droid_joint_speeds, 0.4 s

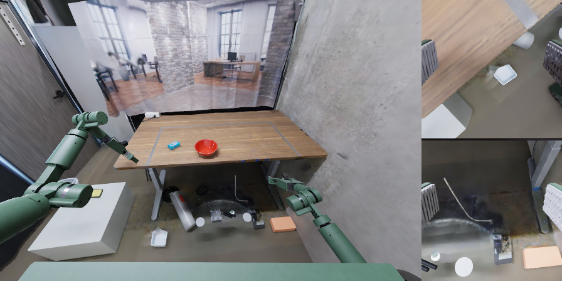R joints 112 -88 73 77 -8 -51 -157, 673 -425 -69, 75 -1 -66, -2 -100 -1, 85. L joints -144 -79 99 -56 -25 92 32, 714 485 66, 28 -19 -94, -58 -82 0, 85. Torso joints 221. Base. Camera 110 1 676, 79 0 -61, 0 -100 0

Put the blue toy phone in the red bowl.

[0.00, 0.00, 0.00, 0.00, 0.00, 0.00, 0.00, 0.00, 0.00, 0.00, 0.00, 0.00, 0.00, 0.00, 0.00, 0.00, 0.000, 0.050, -0.008, -0.092]
